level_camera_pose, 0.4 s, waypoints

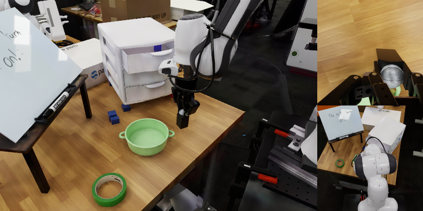R 89 507 666, 0 100 0, 48 0 -88, 32. Camera 599, 0 57 82, 100 0 0
R522627416500600500548500412032

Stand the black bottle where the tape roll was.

R521633417500600500548500412000
